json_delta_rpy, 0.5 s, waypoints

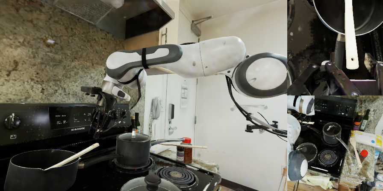R 791 64 163, 19 25 -95, 91 -41 8, 54. Camera 348 500 317, 46 -89 2, -89 -46 5

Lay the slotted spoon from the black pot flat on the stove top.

{"arm": {"position": {"x": 28.9, "y": 12.7, "z": -72.9}, "rotation": {"roll": 0.5, "pitch": -0.8, "yaw": -3.1}, "grip": 0.63}}
